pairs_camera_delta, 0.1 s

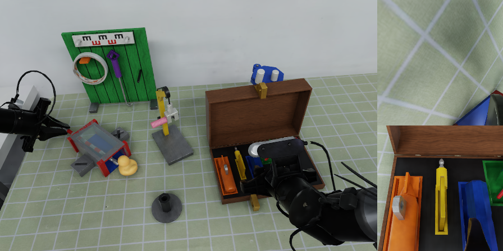R 172 96 591, -6 -13 99, 99 -15 4, 38. L -342 8 738, 59 13 79, 43 -89 -18, 10. Camera 588, -5 -66 -75

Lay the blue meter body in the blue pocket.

R: position x=-7 y=-4 z=-5 rotation rx=-0.3 ry=-1.3 rz=+0.2 grip=+1 | L: position x=+16 y=+8 z=+0 rotation rx=-0.6 ry=+2.5 rz=-0.3 grip=-10
